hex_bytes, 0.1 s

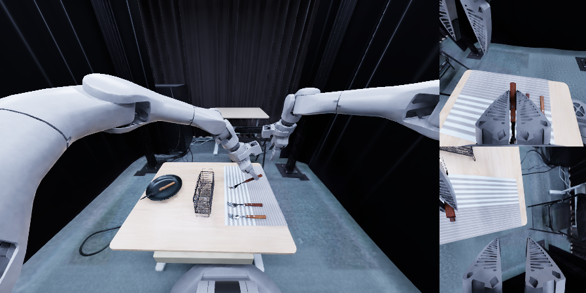R 311 408 627, 2 93 36, 15 -36 92, 73. L 193 469 491, 54 83 11, 15 3 -99, 15. Base. Camera 626, 0 50 87, 100 0 0

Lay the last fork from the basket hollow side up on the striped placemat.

80080080080080080061C7C28378B1849759881FFF800800800
